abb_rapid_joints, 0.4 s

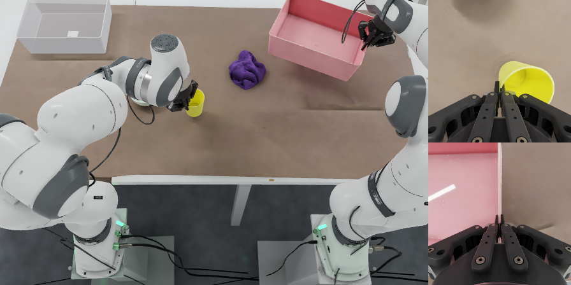R joints -4 4 -9 -111 10 115 9, 571 -487 176, 5 14 -99, -41 -90 -15, 3. L joints -2 -18 -39 -144 -18 136 -74, 372 122 95, 8 -9 -99, 76 -64 12, 4. Camera -276 30 1121, 45 0 -89, 1 -100 1
T_ROB_R: MoveAbsJ [-4.2,3.5,-8.5,-111.5,9.6,115.2,8.8], vmax, fine, tool0;
T_ROB_R: g_MoveTo 3.4;
T_ROB_L: MoveAbsJ [-1.6,-17.9,-38.8,-144.0,-18.2,135.6,-74.4], vmax, fine, tool0;
T_ROB_L: g_MoveTo 3.6;

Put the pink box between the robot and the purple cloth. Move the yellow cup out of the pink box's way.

T_ROB_R: MoveAbsJ [-3.9,-0.9,-8.4,-111.5,6.9,111.0,11.8], vmax, fine, tool0;
T_ROB_R: g_MoveTo 0.0;
T_ROB_L: MoveAbsJ [-2.3,-21.5,-36.8,-143.7,-18.8,133.0,-72.3], vmax, fine, tool0;
T_ROB_L: g_MoveTo 0.0;
